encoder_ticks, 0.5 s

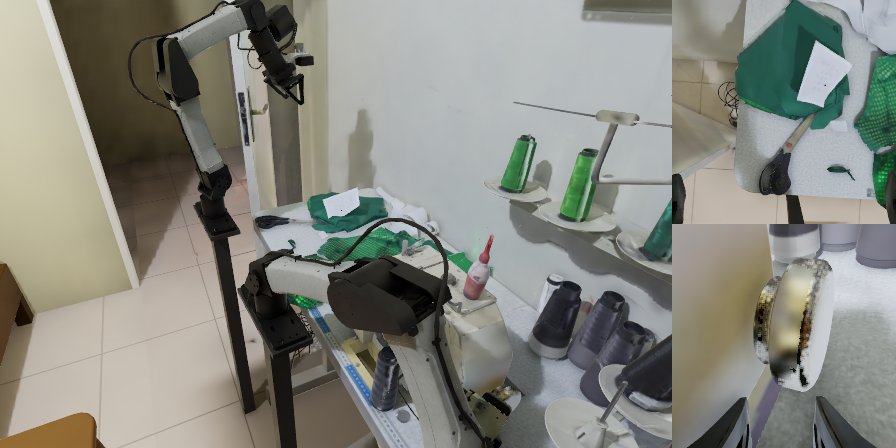R joints -78 156 98 -56 -72 -110, 235 -569 30, 90 32 -29, 31 -95 -9, 34. L joints 14 78 98 -84 7 11, 278 269 396, 45 -1 -89, 2 -100 2, 98. Camera -180 -806 659, 42 75 -51, 87 -49 0
1156,3825,3162,1406,1231,792,34,2205,2936,3163,1092,2123,2171,98

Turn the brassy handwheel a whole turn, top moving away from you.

1165,3808,3162,1388,1164,787,35,2205,2936,3163,1092,2123,2171,98
